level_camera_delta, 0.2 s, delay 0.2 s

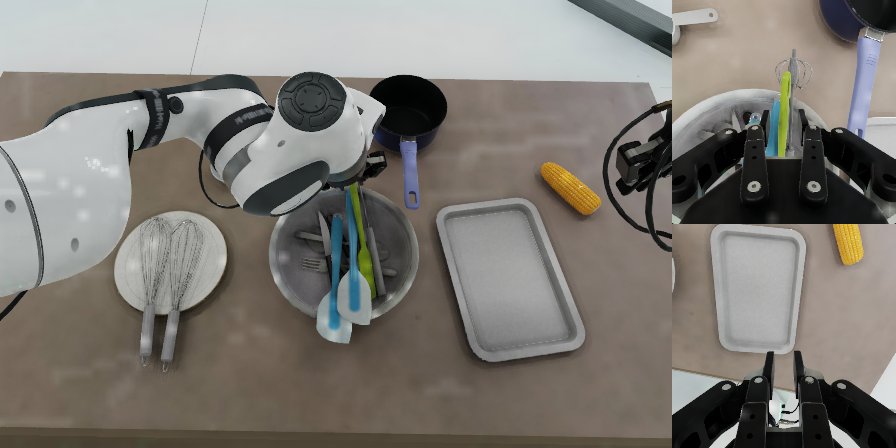R 389 477 298, 0 100 0, 98 0 22, 20. L 27 660 415, 15 94 31, 96 -21 16, 33. Camera 790, 0 89 45, 100 0 0

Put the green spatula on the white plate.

R500500500 L503508506500500500501
